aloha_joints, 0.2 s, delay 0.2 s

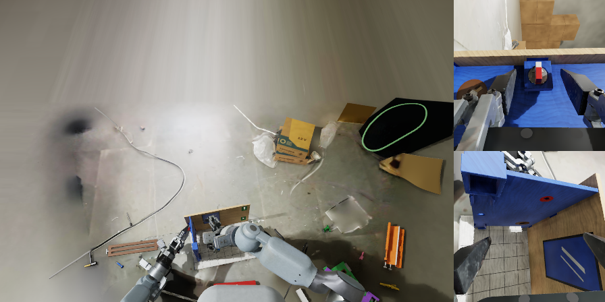R joints -36 67 -31 98 -25 -29 -46, 404 130 223, 26 58 -77, 89 16 42, 101. L joints 61 -54 18 -50 -120 10 61, 443 215 150, 84 -54 3, -2 1 100, 51. Camera 41 14 1564, 50 2 -87, 1 -100 -2
[1.065, -0.946, 0.319, -0.881, -2.092, 0.179, 1.072, 0.50, -0.635, 1.173, -0.533, 1.715, -0.431, -0.508, -0.798, 1.00]

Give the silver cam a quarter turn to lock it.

[1.059, -0.949, 0.322, -0.853, -2.077, 0.173, 1.101, 0.29, -0.635, 1.173, -0.533, 1.715, -0.431, -0.508, -0.798, 1.00]
